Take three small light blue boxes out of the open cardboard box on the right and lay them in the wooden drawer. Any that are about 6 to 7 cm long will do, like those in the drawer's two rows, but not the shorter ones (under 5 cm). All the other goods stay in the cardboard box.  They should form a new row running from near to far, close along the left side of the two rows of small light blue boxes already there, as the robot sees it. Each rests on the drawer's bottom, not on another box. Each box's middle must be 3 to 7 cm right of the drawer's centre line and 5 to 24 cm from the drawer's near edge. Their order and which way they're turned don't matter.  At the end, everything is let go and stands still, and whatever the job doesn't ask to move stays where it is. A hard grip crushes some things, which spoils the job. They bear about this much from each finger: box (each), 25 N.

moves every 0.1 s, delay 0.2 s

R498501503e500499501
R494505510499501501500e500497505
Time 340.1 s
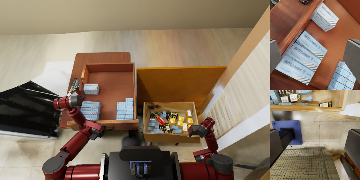C556 R609808350499600502600501498078e625789311 L396740391499582557579466551078e418745345

R489509518497502501500e499495510
R486513525496503500500e498492514
R484517530497504500500e498490516
R485521533497505500500e498489517
R489522532496507499500e498488518
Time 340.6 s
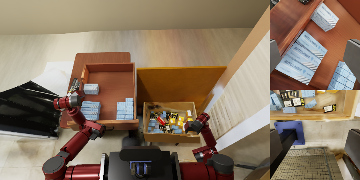C556 R602814361498600497600502493078e625786316 L396740391499582557579466551078e418745345

R494522531497508498500e498487517
R498521529498508498500e498488515
R501518524499507498500e498489513
R502513518500505498500e499492509
R502507510499503499500e499495506
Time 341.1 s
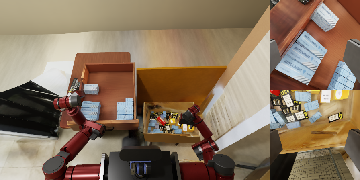C556 R599826377499600493598499479078e623781324 L396740391499582557579466551078e418745345

R502502503e499498502
hold
hold
hold
hold
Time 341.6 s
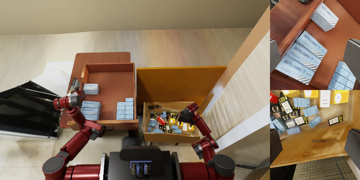C556 R599828380500600492597498477078e623779326 L396740391499582557579466551078e418745345

R498502501501499500500e501500500
R495508504502496500500e503498500
R493517505502492499500e506496500
R491526505502489499500e508495500
R491534503502488499500e510494500
R494540497501487499500e511493500
R498545492500487499500e512493499
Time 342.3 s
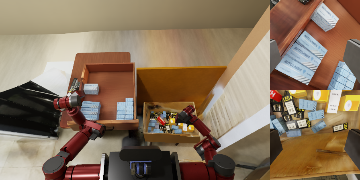C556 R594837382500600497600499491078e625777326 L396740391499582557579466551078e418745345

R504548487499489499500e511494499
R510548484498491499500e510495498
R514544482498493499500e509496498
R515537482498494499500e509497498
R514528485499496500500e507497498
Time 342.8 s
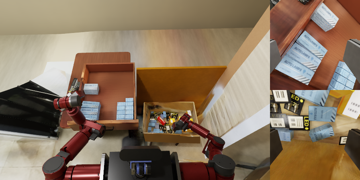C556 R594864376501600496599500513078e631774326 L396740391499582557579466551078e418745345

R510516491e505498498
R506506496e501500500
R502501499
hold
hold
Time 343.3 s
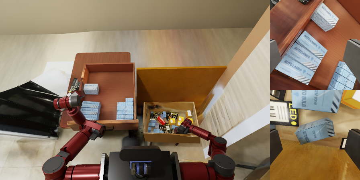C556 R598872372501600495599500517078e633773325 L396740391499582557579466551078e418745345

hold
L502499502e500500500
L507495507502503500500e500499500
L513489514505506501500e501497501
L521484520507508501500e502496501
L531481524508511500500e502495501
L540477526508514499500e502493501
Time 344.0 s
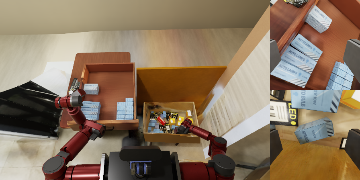C556 R598872372501600495599500517078e633773325 L400736396502579561582464544078e418744346

L549475525509516499500e502492502
L558473522509518497500e502492501
L567473516508519495500e503491501
L575474509507520494500e503491501
L581476500505522493500e503491501
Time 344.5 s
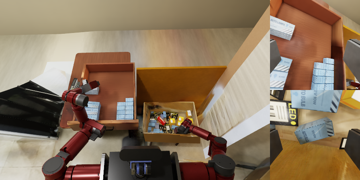C556 R598872372501600495599500517078e633773325 L427723410525567570589455511078e419740346

L582478491503522491500e504490501
L581481482500521490500e504490501
L579484473497521490500e504490501
L575486465494521490500e504490501
L568488460492519490500e503491500
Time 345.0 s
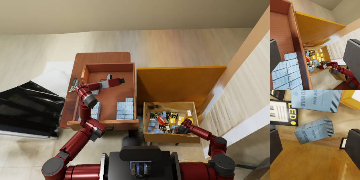C556 R598872372501600495599500517078e633773325 L472711406563555555576441473078e421735347

L559490459491517490500e503492500
L552491458489516491500e503493500
L543492460489513493500e503492500
L535493463489511494500e503494500
L527494468490509495500e502495500
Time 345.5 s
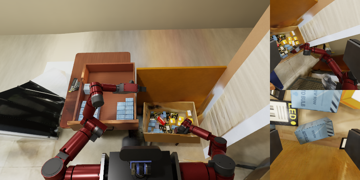C556 R598872372501600495599500517078e633773325 L509704383587546518549421463078e423730347

L520495475492507496500e502496500
L514496483493505497500e501497500
L508498490496503499500e501498500
L502499497e501499500
L501499499
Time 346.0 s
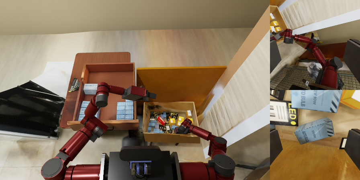C556 R598872372501600495599500517078e633773325 L519702371591541501539413470078e424728347

L500500500
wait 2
R500506500
R501512499
R500514498
R500511499
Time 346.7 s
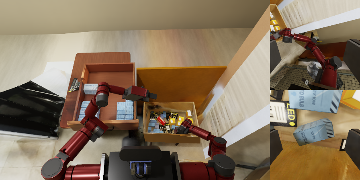C556 R599874372501600495599500517078e633774325 L519701371591541500539413470078e424727347

R500511499
R500513499
R499513498
R499512498
R499512499
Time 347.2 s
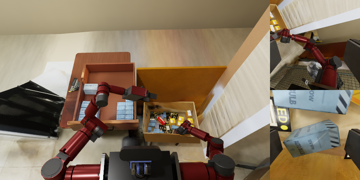C556 R599881371501600495599500517078e629776325 L519701371591541500539413470078e424727347

R499507500499500500495
R499501499499500500495
R500500501500500500495
R500500501500500500495
R499500500500500500495
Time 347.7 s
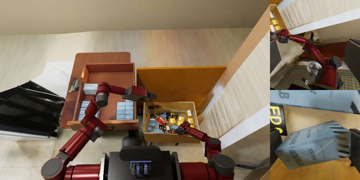C556 R599884371501600494599500516072e626777325 L519701371591541500539413470078e424727347

R499500500500500500495
R500500500500500500495
R500500500500500500495
R500500500500500500495
R500500500500500500495
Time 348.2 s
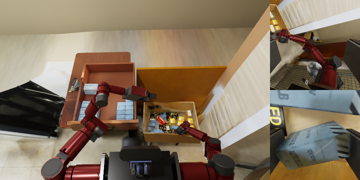C556 R599884371501600494599500517064e626777325 L519701371591541500539413470078e424727347

hold
hold
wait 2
R500500500500500500495
R500500500500500500495
R500500500500500500495
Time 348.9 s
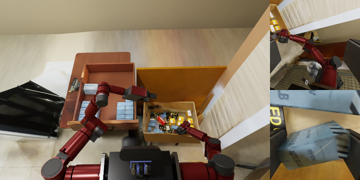C556 R599884371501600494599500517061e626777325 L519701371591541500539413470078e424727347

R500500500500500500507
hold
R500476501
R500452503
R501445506
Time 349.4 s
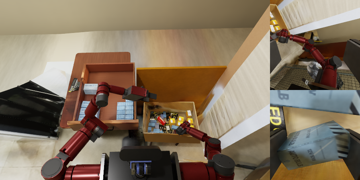C556 R598880370501600494599500517060e629775325 L519701371591541500539413470078e424727347

R500445506
R496446505500504505500
R493447504499508509500
R491456504499510511500
R488464503498511513500
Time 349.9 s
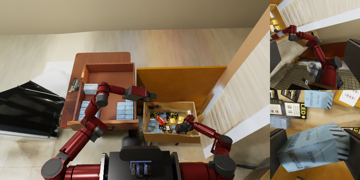C556 R597854371496600493599505513060e640767326 L519701371591541500539413470078e424727347

R488466501497512514500
R488466501496512514500
R489467502495511513500e506502493
R488467502495511513500e504505493
R485468500494511514500
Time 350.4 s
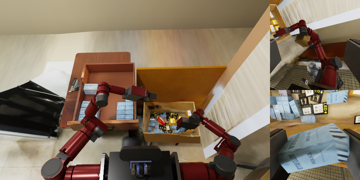C556 R590832372467594489594532488060e648762323 L519701371591541500539413470078e424727347

R488468500494511513500
R488467501494510513500
R488466501493510514500
R488467502492510513500
R488467501491509513500e499505498
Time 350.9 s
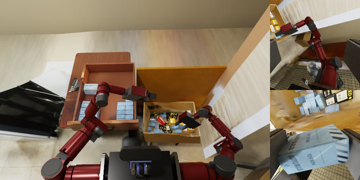C556 R582816371444582487580550467060e650763321 L519701371591541500539413470078e424727347

R487466501491509513500e498507498
R486467500491508514500
R487467500490507513500
R488467501490508513500
R487467501490507513500
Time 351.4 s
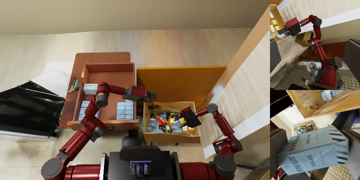C556 R575797371423562485559559445061e651764320 L519701371591541500539413470078e424727347

R487467500489506513500
R484464500489506513500
R483463500489505513500
R480462500488504513500e491508503
R477460500488504513500e490509504
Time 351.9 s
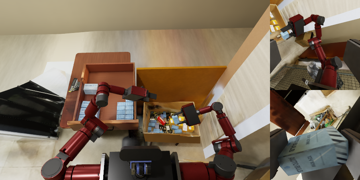C556 R566776371408535485534556424061e650765320 L519701371591541500539413470078e424727347

R476458499488503513500
R477458499488502513500
R476457500488502514500
R476459499488501513500
R476458499488500513500
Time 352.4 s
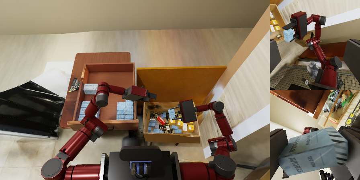C556 R554753371401507486516541410061e645768322 L519701371591541500539413470078e424727347

R476458499488500513500
R476458498488499513500
R476458498488499514500
R476457499488498514500
R477459498488497513500
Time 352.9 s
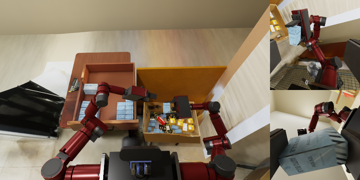C556 R541729371403479488507521403061e637770326 L519701371591541500539413470078e424727347

R472458498490497512500e473505513
R467457498492497510500e469501516
R461460498496498506500
R458464498499499503500
R476480497
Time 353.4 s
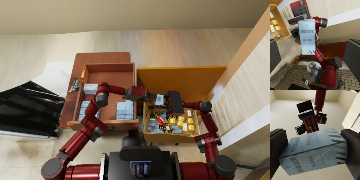C556 R527709371409459490508505400061e627772331 L519701371591541500539413470078e424727347

R494495497
R499500500
hold
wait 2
L502497499500499501460
L503495498500499503460
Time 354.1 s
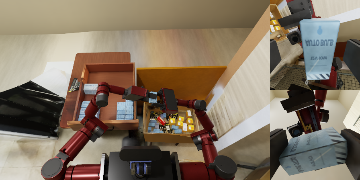C556 R518702370410457490509505401061e621768337 L519701371591541500539413470078e424727347

L502496498500499502463
L501498499500500500481
L500500499500500500492
hold
hold
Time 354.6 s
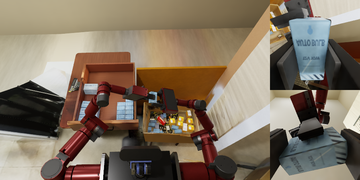C556 R518702371410457490509505401061e621768337 L520700370590543501542414470027e425725347

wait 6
L500500500500500500495
L500500500500500500507
hold
hold
hold
